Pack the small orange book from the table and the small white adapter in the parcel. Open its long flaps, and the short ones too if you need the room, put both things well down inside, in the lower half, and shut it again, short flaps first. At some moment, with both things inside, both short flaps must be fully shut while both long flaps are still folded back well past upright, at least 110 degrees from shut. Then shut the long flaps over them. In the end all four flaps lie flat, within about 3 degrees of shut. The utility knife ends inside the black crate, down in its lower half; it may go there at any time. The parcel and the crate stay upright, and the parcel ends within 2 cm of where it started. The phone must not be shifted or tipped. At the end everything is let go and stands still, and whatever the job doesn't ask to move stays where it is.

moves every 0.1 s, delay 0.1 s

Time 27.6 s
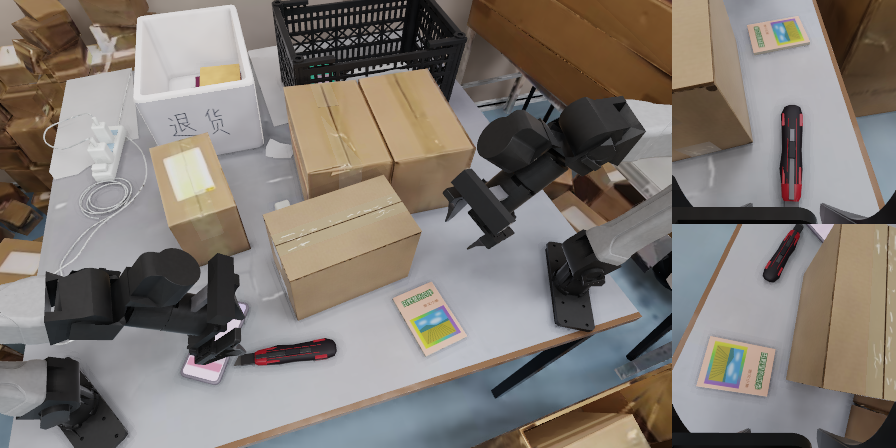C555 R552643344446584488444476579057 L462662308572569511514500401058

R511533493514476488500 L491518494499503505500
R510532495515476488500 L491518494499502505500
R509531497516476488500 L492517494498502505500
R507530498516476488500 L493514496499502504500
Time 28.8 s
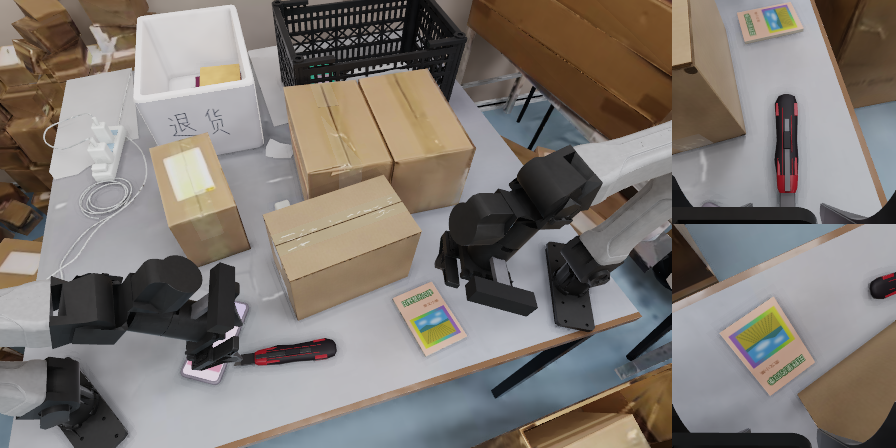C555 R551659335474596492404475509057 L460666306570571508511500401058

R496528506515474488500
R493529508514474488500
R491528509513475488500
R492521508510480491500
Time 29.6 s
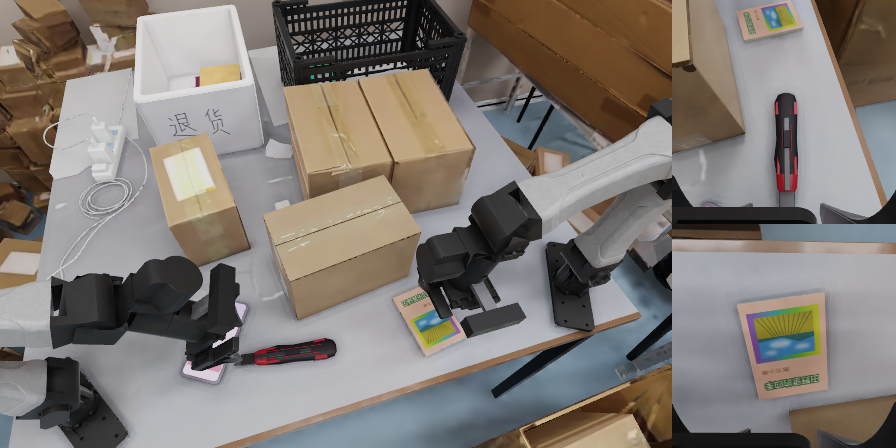C555 R547670337491600501405492470057 L460666306569572508511500401058

R493511510504492496500
R494511509504493496500
R494511509504494496500
R494511509504494496500
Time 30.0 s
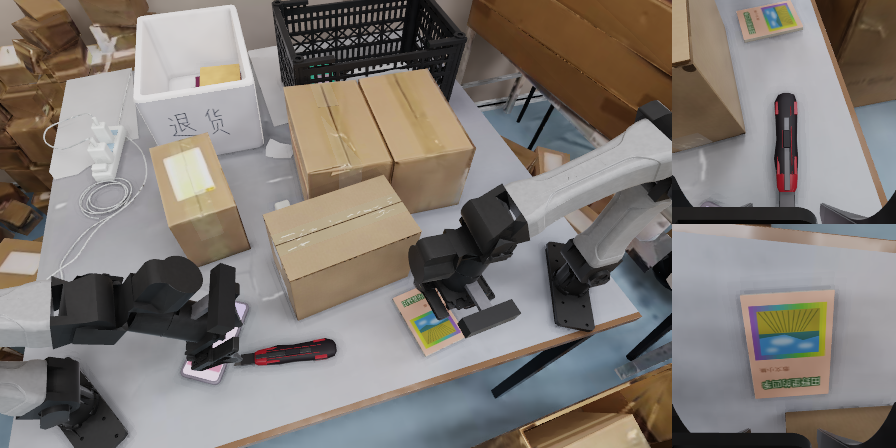C555 R545673338494600503407495463057 L460666306569572508511500401058

R495509508504495497500
R497507508503497498500
R498506507503498498500
R499505506502499498500
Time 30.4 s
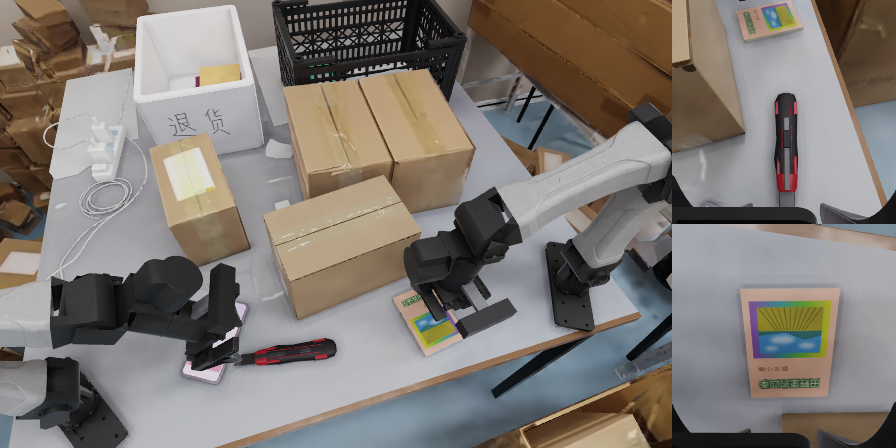C555 R544674339495600504409497459057 L460666306569572508511500401058

R499505506502499498500
R499505506502499498500
R500505505
R500503503
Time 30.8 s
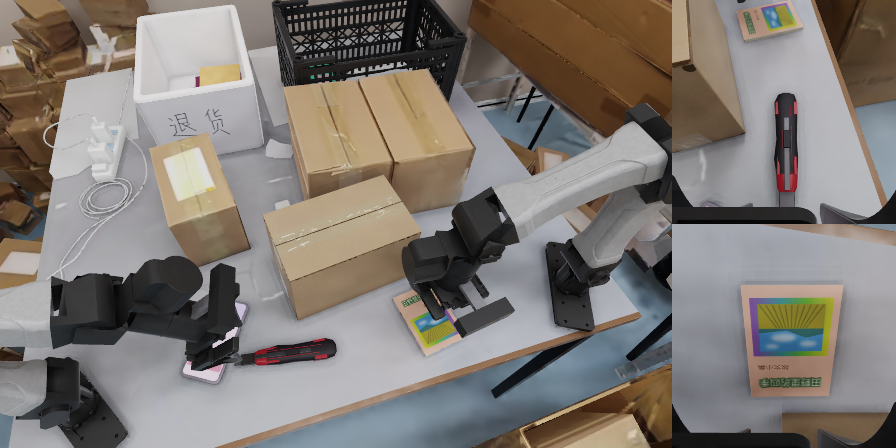C555 R543675340496600505409498459057 L460666306569572508511500401058

R500501502
hold
hold
hold
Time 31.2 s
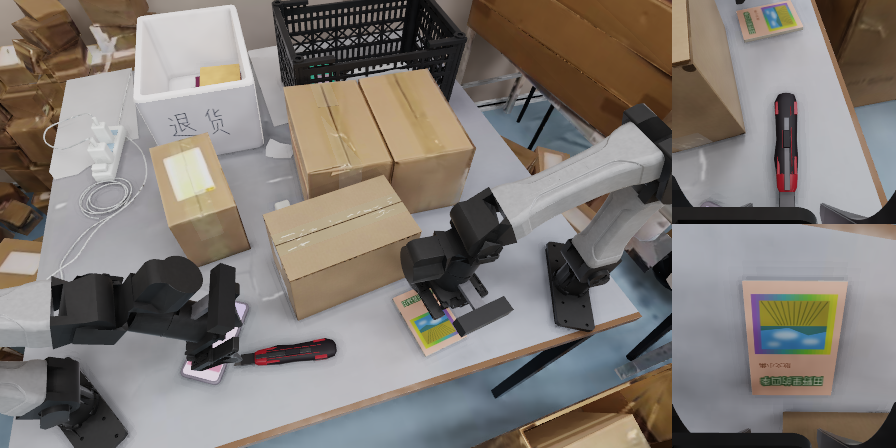C555 R543675340496600506409499458057 L460666306569572508511500401058

hold
R497508505 L509512501
R494516510 L518524502
R497517511 L516525502
R502521511 L514527502499498501500
R504523510501499497500 L517523503
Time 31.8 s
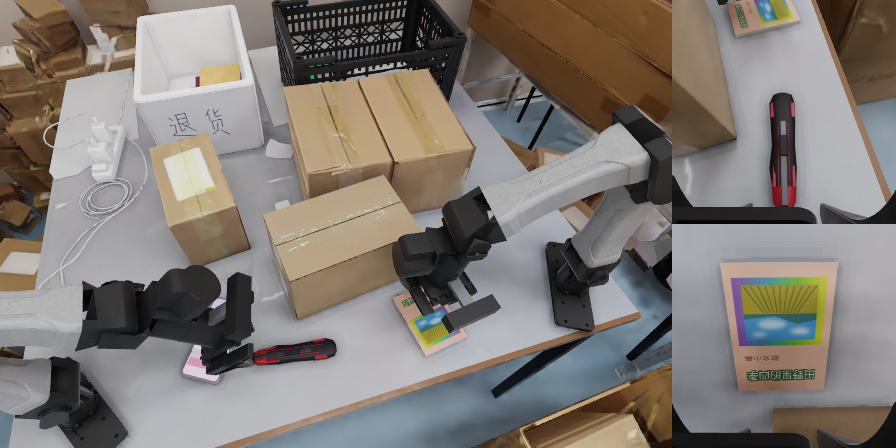C555 R539678343493600505409496459057 L465673306569572506509500400058

R507523509501499496500 L514520503
R510522507501499495500 L509520502
R509519505501499496500 L509517503
R509519504500500496500 L509515503
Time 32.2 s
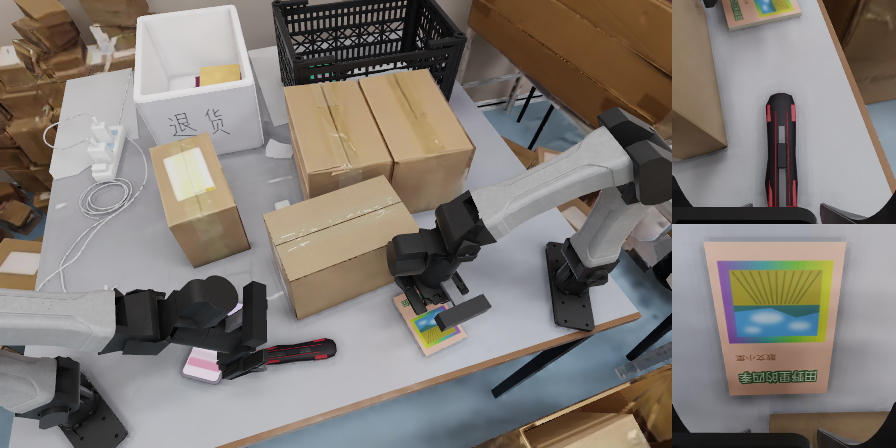C555 R537682345493600505409495459057 L469681306569572506510499400058

R511516504500500496500 L505512503
R512515503500500496500 L504509503
R511514502500500496500 L505507504
R511515501500499496500 L505507503
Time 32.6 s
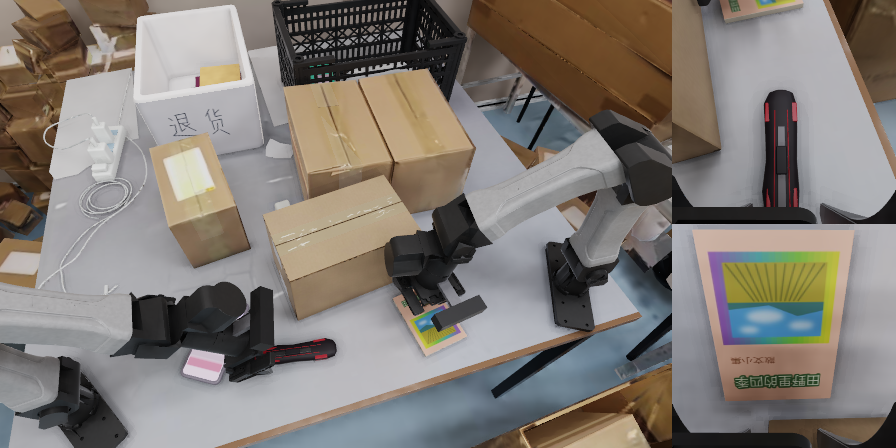C555 R537685346493600506409495459057 L470685306569572506510499401058

R512515501500500496500 L504507503
R512515501500500496500 L504507503
R512514501500500496500 L504507503
R512512501500500496500 L504504503
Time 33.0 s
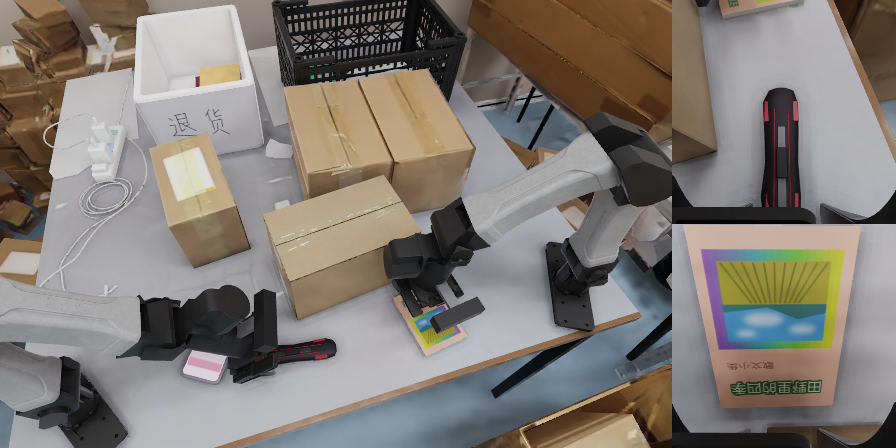C555 R537687346492600506409495459057 L471688306569572506510499401058

R512510501500500496500 L503501503
R511509501500500496500 L503499503
R511509501500500496500 L503498503
R510507501500500497500 L503498503
